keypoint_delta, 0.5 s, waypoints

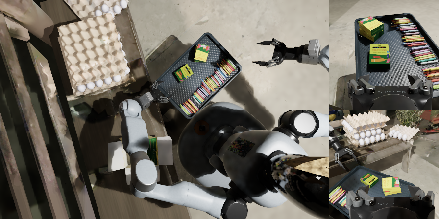R 415 997 310, -80 57 20, 25 2 97, 85. L 21 1226 185, 63 64 44, 53 7 -85, 86. Camera 1242, 0 100 5, 100 0 0

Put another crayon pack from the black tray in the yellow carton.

R500500500498500495501500504 L514544531517475518500478517
